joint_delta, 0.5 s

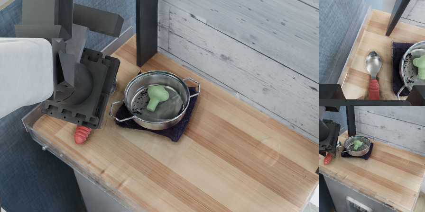R joints 37 83 39 -14 11 16, 250 166 15, 53 17 -83, 31 -95 1, 37. Camera 9 -160 588, 46 36 -81, 62 -79 0

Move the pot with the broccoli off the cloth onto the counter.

R495435549423493494499
